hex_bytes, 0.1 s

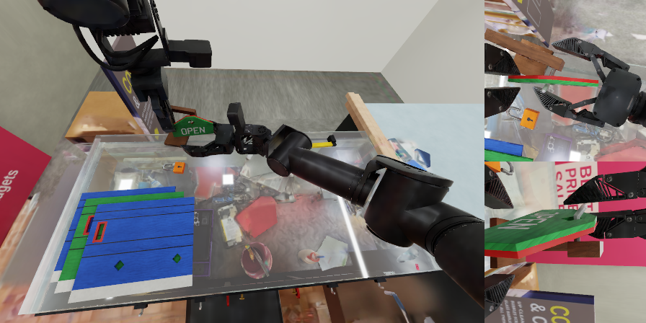R -151 462 354, -97 20 15, 15 1 99, 80. L -170 371 320, 0 100 0, 23 0 -97, 15. Camera 656, 6 86 50, 100 -7 0

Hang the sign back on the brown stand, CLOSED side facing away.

7FC7FD74680080080038D8027FE7AF800800800DC5
